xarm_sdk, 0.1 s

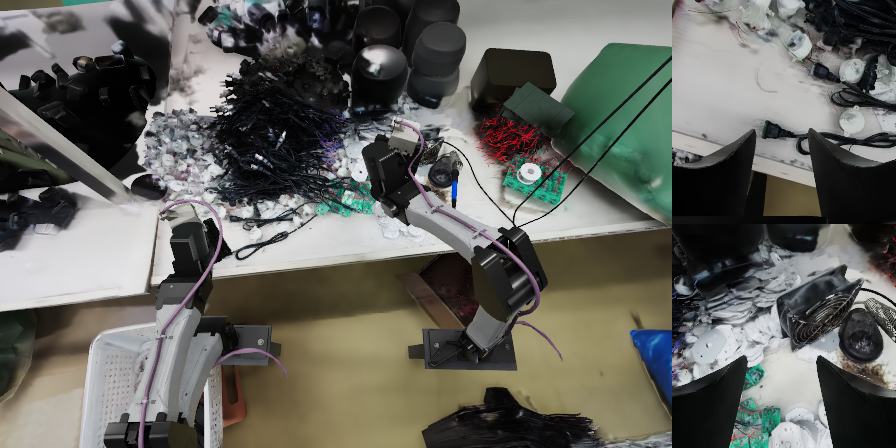R 463 -121 163, 90 -29 -33, -31 -95 -2, 65. L 235 354 104, 72 29 -63, 43 -90 7, 49. Camera -31 16 920, 37 2 -93, 2 -100 -2
right.set_servo_cartesian([463.4, -120.7, 162.7, -177.2, -70.4, -20.9])
right.set_gripper_position(633)
left.set_servo_cartesian([234.6, 353.5, 104.1, 173.2, -50.7, 30.5])
left.set_gripper_position(481)

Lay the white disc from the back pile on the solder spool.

right.set_servo_cartesian([466.2, -78.6, 156.8, -166.7, -71.1, -36.4])
right.set_gripper_position(626)
left.set_servo_cartesian([249.3, 326.5, 95.8, 171.3, -51.5, 30.1])
